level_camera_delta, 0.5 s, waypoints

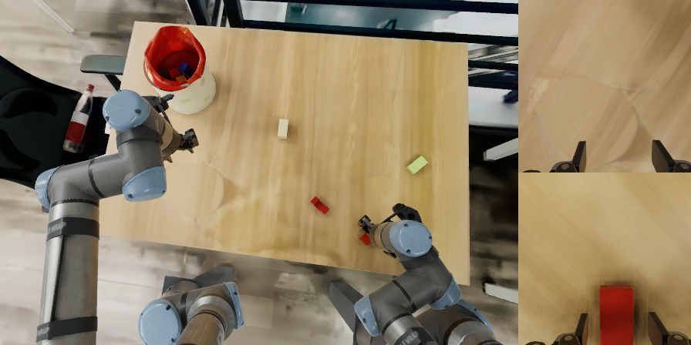R 279 1005 -11, 0 100 0, 66 0 -75, 56. L -272 806 211, 0 100 -1, 92 0 40, 61. Camera 1027, -7 98 19, 100 7 0

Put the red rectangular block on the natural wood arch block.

R500504500500500500460 L500500500500500500499
